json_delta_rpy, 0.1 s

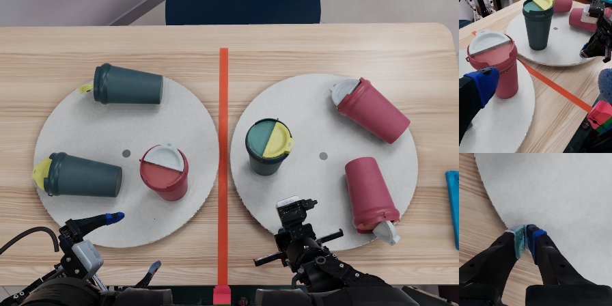R 188 -118 42, 52 20 -83, 35 -94 -1, 0. L 137 130 217, 62 -74 -25, -76 -64 0, 91. Camera 16 -22 964, 34 2 -94, 2 -100 -1

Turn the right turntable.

{"right": {"position": {"x": 0.0, "y": -0.7, "z": -2.3}}}
